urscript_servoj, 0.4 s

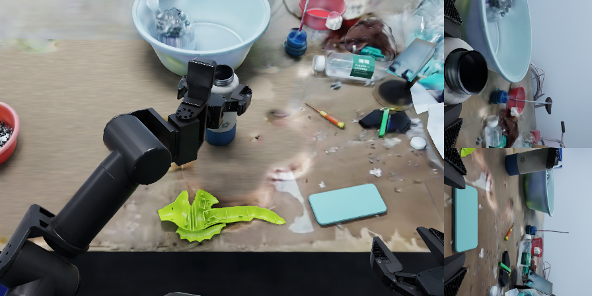R joints 28 -13 -55 -158 -44 57 25, 375 -346 119, 94 23 -25, 23 -97 -2, 82. L joints -63 15 -44 -88 63 43 36, 715 -22 176, 91 -31 -28, -32 -95 0, 79. Camera 1 7 863, 60 -3 -80, -1 -100 3
servoj([0.4972, -0.2317, -0.9521, -2.7530, -0.7741, 1.0000, 0.4408]) # right
rq_move(0) # right
servoj([-1.1011, 0.2641, -0.7612, -1.5283, 1.1005, 0.7497, 0.6214]) # left
rq_move(10) # left

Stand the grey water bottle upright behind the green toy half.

servoj([-1.1019, 0.2680, -0.7600, -1.5269, 1.1065, 0.7555, 0.6111]) # left
rq_move(0) # left
